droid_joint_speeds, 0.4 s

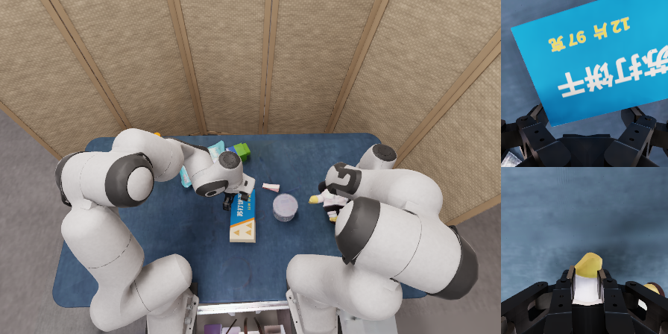R joints -13 -11 -17 -162 -7 151 23, 324 -428 127, 1 0 -100, -100 3 -1, 22. L joints 26 25 -49 -145 51 154 -3, 381 30 35, 2 3 -100, -94 34 -1, 80. Camera -101 -17 1158, 49 -3 -87, -5 -100 1

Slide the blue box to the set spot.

[0.00, 0.00, 0.00, 0.00, 0.00, 0.00, 0.00, 1.00, 0.16, -0.07, -0.10, -0.04, -0.12, 0.00, 0.15, 0.06]
